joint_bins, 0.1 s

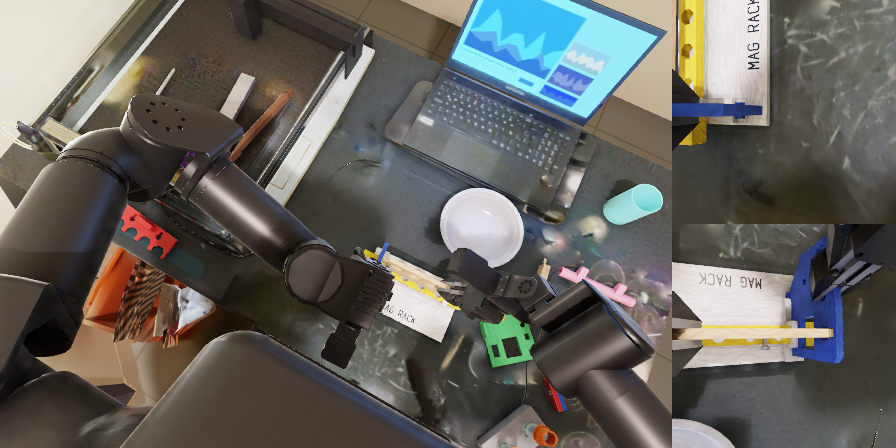R joints -45 -54 76 -111 -18 37 44, 355 -122 107, -3 48 -88, 100 4 -1, 8. L joints -64 27 -113 -114 -50 16 -74, 297 16 94, 25 2 -97, -5 100 0, 8. Camera 166 16 899, 24 13 -96, 49 -87 0

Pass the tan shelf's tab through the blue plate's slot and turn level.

127 127 128 127 128 128 129 0 128 128 128 128 128 128 128 0
